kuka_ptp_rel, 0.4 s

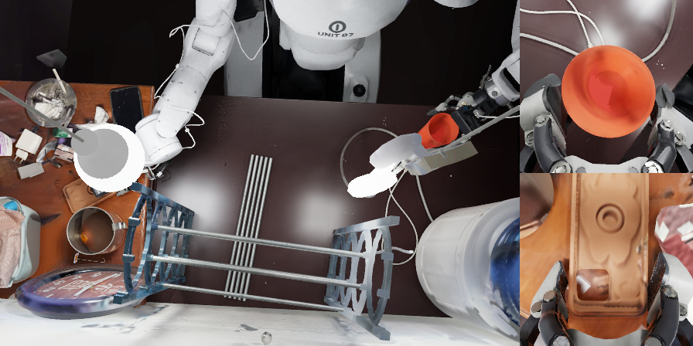R joints -73 -80 108 -102 -107 35 77, 417 -531 13, 33 -63 -70, -84 -54 10, 87. L joints 143 -44 -132 -127 41 -48 -30, 252 317 62, 45 -58 -68, -79 -62 1, 87. Camera 584 -132 1333, -15 -1 -99, -5 100 0

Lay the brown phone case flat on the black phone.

R: PTP_REL {A1 0.42, A2 -1.13, A3 0.78, A4 0.06, A5 -0.64, A6 -0.69, A7 -0.47}
R: GRIP(59.2)
L: PTP_REL {A1 -11.10, A2 20.24, A3 20.14, A4 -5.20, A5 1.26, A6 11.79, A7 4.15}
L: GRIP(83.1)
